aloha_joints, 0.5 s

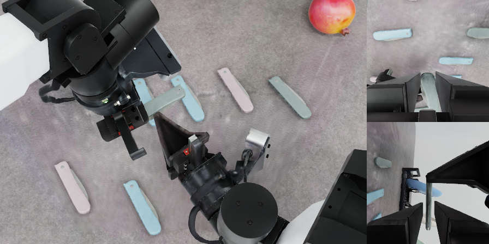R joints 57 109 20 87 23 90, 269 0 128, 83 56 -2, 0 2 100, 15. L joints -42 102 88 -65 4 25, 271 46 137, 7 -17 -98, 92 39 0, 20. Camera 2 -15 723, 41 -2 -91, -1 -100 2
[-0.726, 1.786, 1.534, -1.142, 0.061, 0.436, 0.21, 1.000, 1.895, 0.348, 1.524, 0.409, 1.571, 0.17]

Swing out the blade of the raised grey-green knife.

[-0.726, 1.786, 1.534, -1.142, 0.061, 0.436, 0.00, 0.991, 1.895, 0.354, 1.517, 0.409, 1.571, 0.18]
